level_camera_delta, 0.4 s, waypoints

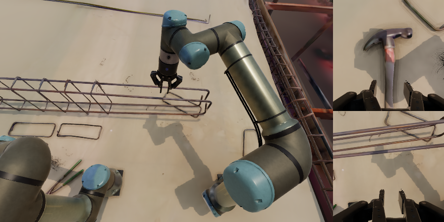R -5 597 457, -10 99 -12, 98 8 -16, 28. L -788 928 86, 0 100 -2, 78 1 62, 51. Camera 1030, 0 86 50, 100 -1 0

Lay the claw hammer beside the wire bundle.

R500500500500500500501 L499471501500500500499
